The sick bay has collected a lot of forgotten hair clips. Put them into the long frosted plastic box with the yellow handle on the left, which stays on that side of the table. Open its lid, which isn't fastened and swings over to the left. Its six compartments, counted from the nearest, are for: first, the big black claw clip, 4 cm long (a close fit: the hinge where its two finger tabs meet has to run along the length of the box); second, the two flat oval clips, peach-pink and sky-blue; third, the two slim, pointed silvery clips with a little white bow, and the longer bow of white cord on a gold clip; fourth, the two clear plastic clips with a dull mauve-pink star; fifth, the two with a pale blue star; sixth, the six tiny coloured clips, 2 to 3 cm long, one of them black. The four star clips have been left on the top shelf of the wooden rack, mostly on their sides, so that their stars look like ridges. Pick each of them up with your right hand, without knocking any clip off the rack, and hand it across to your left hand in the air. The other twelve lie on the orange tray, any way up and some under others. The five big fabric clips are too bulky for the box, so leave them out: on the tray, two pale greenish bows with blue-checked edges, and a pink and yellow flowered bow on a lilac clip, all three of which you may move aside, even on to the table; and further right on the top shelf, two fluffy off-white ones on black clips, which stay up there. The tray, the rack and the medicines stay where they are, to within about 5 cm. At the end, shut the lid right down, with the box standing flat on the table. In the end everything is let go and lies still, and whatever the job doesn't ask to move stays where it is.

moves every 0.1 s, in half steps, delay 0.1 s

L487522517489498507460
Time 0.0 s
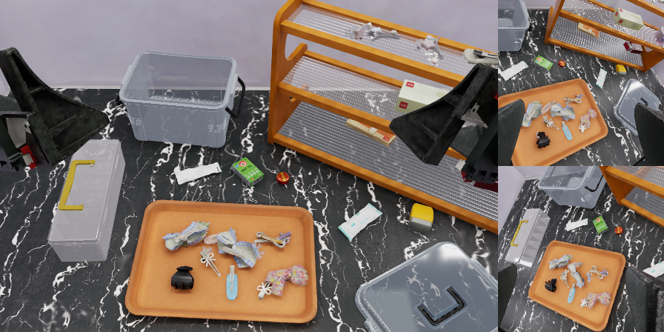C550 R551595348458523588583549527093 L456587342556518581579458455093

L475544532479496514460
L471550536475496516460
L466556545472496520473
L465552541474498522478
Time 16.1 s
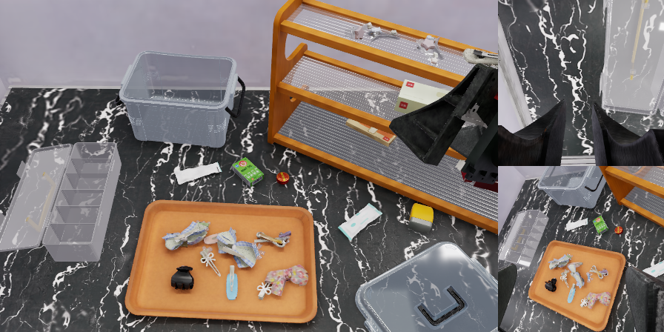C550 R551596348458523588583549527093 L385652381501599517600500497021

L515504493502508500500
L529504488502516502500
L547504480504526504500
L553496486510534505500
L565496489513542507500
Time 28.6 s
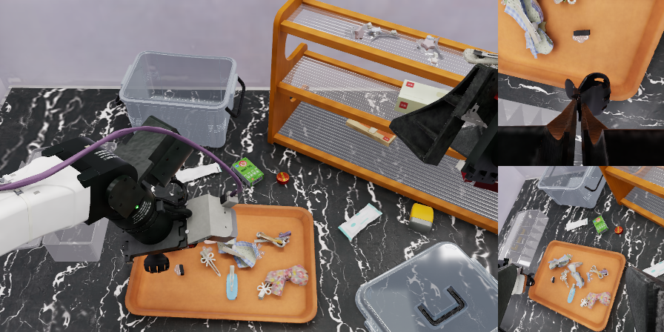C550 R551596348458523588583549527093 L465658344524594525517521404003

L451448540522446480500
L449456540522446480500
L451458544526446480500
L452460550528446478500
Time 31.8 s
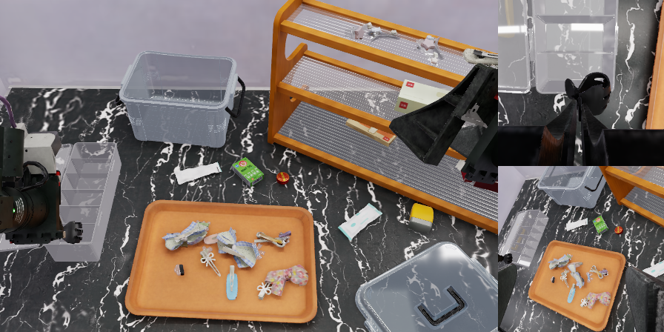C550 R551596348458523588583549527093 L425659354501578563600497502003

L491480517508500505500
L497484512506502504500
L500488506
L502496502
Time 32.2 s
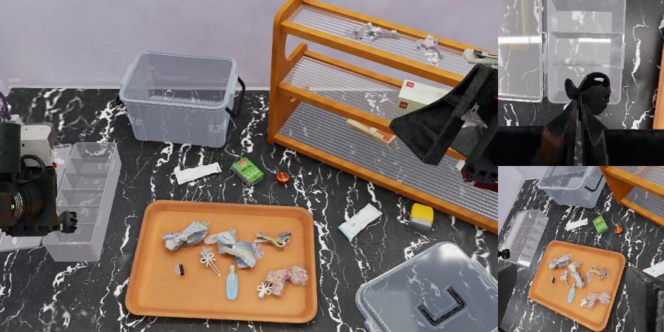C550 R551596348458523588583549527093 L424656357498575566600500503003

hold
L504502498
L504502498
L504502498
L504502498
L504502498
L504502498
L504502498
L502502498
L502512498
L500522496
L500532496
L498542496
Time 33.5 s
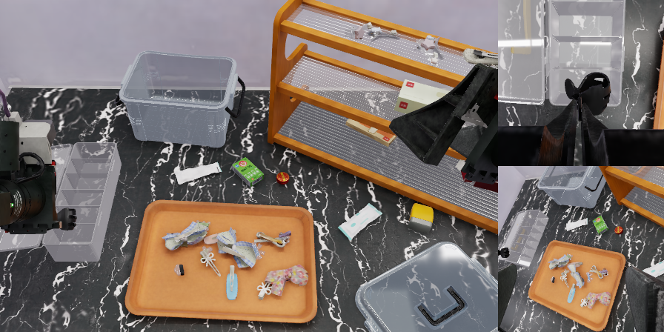C550 R551596348458523588583549527093 L424656357498574567600500502003

L498548494
L498546494
L498544494
L498544494
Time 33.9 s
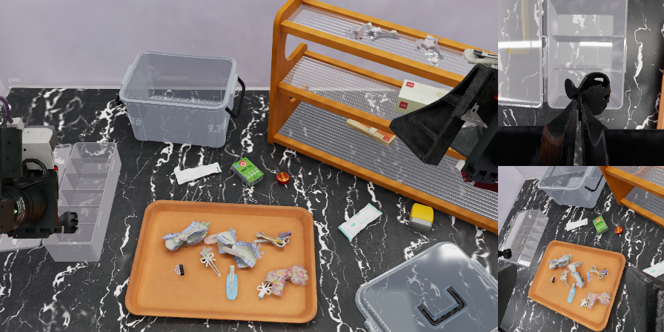C550 R551596348458523588583549527093 L424659357498574567600500502003

L500540494
L500534494494500498500
L499528490490500499500
L499526482486500499500
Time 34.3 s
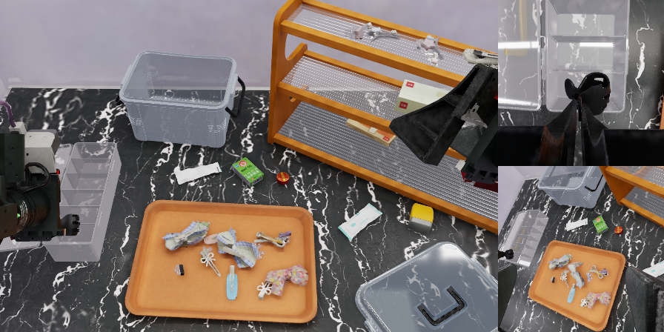C550 R551596348458523588583549527093 L424661357498574567600500502003

L499526484484500497500
L499524486482500497500
L499520492482500497500
L500516494482500497500
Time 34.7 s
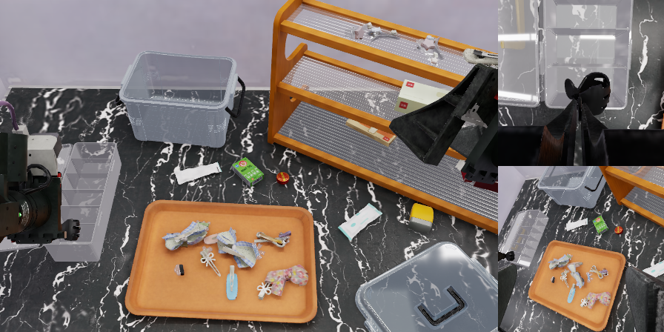C550 R551596348458523588583549527093 L424663356498578563600500502003

L499516492482500497500
L499516492482500497500
L499518490482500497500
L499518490482500497500
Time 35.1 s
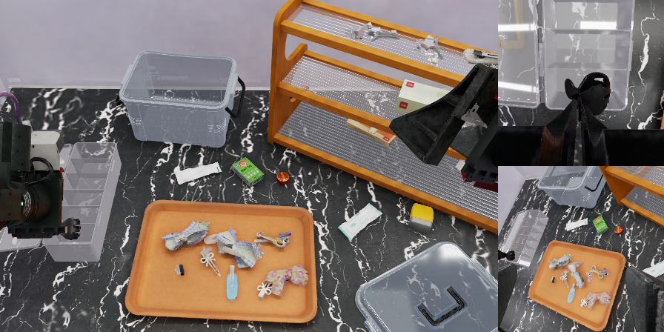C550 R551596348458523588583549527093 L424663357498581559600501502003

L499518490482500497500
L499518490482500497500
L499518490482500497500
L499518488480500498500
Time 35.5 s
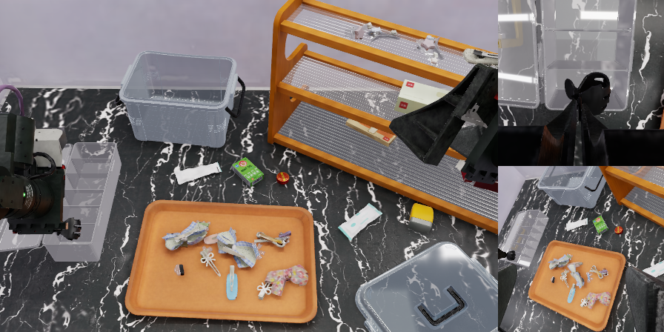C550 R551596348458523588583549527093 L424663357498584555600501502003

L499518488480500498500
L499518488480500498500
L499522488480500498500
L499522488478500498500
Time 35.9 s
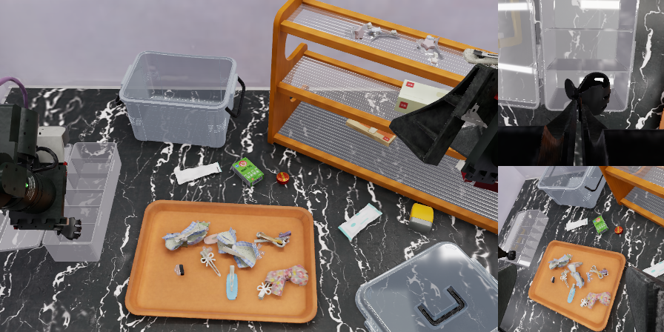C550 R551596348458523588583549527093 L424663358498587549600501502003

L499524488478500498500
L499524488478500498500
L499524486478500498500
L499526486478500498500
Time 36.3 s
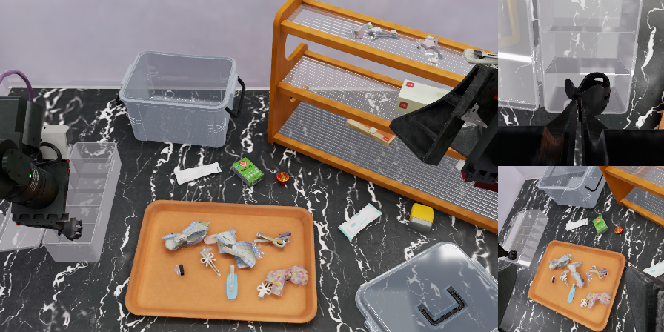C550 R551596348458523588583549527093 L424664359498590544600501502003

L499530486476500498500
L499532484476500498500
L499534482478500498500
L498534478482500497500
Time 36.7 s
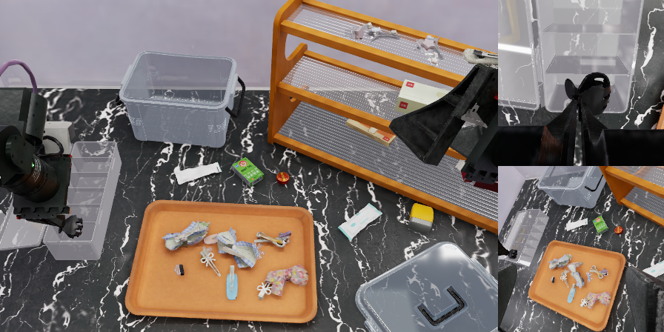C550 R551596348458523588583549527093 L424664360498592540600501502003

L498534476484500497500
L498534476484500497500
L498534476484500497500
L500532476484500497500
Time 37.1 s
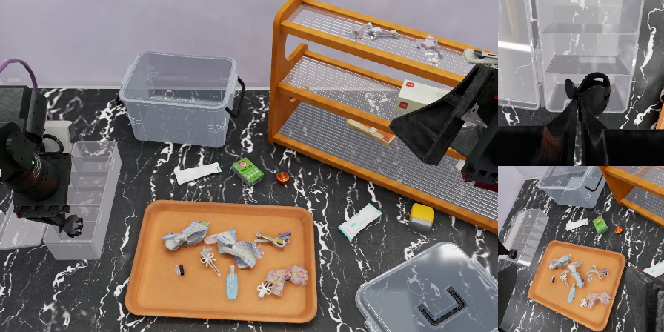C550 R551596348458523588583549527093 L424664360499592539600500502003

L500532476484500499500
L500532476486500499500
L500532476486500499500
L500532476486500499500
L498532476486500499500
L498532476486500499500
L500532476486500499500
L500532478486500499500
L500530478486500499500
L500530478486500499500
L500530478486500499500
L500530478486500499500
L500530478486500499500
L500528480488500499500
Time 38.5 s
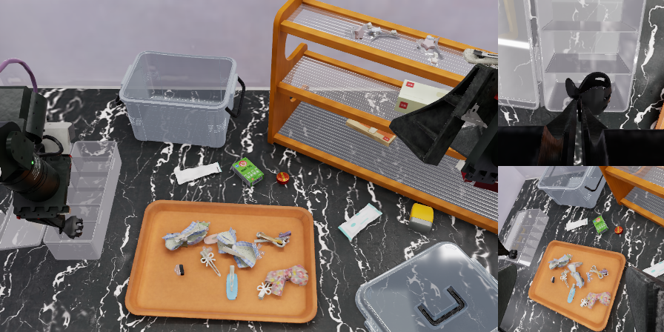C550 R551596348458523588583549527093 L424665359499593537600500502003

L501526482490500499500
L499526482490500499500
L499526482490500499500
L499526482490500499500
L501526482490500501500
L501524482490500501500
L499526482490500501500
L499524482490500501500
L499524482490500501500
L499524482490500501500
L499522482494500500500
L499520482498500500500
L499518482504500500500
L499514484508500501500
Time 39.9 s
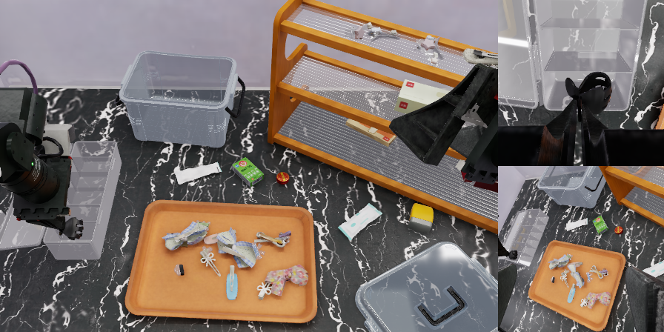C550 R551596348458523588583549527093 L424667358499593536600500502003

L499500492514500501500
L499496492514500501500
L499494492514500501500
L499492490516500501500
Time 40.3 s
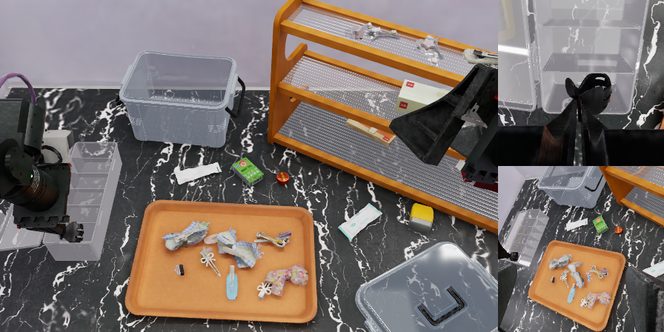C550 R551596348458523588583549527093 L424667358499591542600500502003

L499490490516502501500
L499488492518502501500
L498486494518502501500
L498486496518502501500
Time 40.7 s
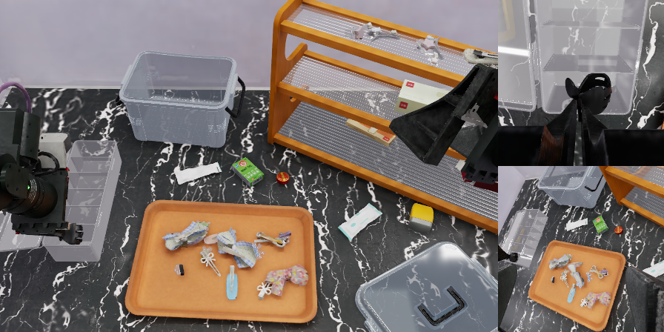C550 R551596348458523588583549527093 L424666357499588548600499502003

L498486496518500501500
L498488498516500501500
L498490498516500501500
L498492498516500501500
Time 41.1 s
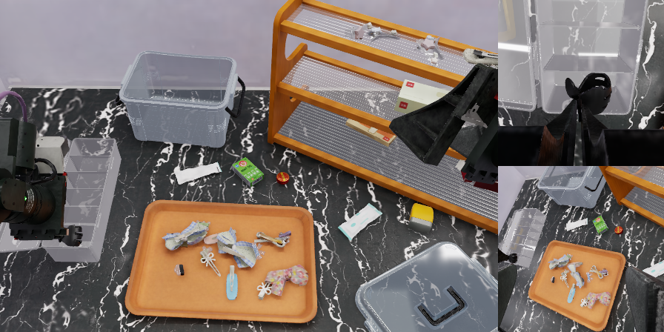C550 R551596348458523588583549527093 L424666356500585553600499502003

L498492498512500501500
L498492498510500501500
L498494500502500500500
L498494500498500500500
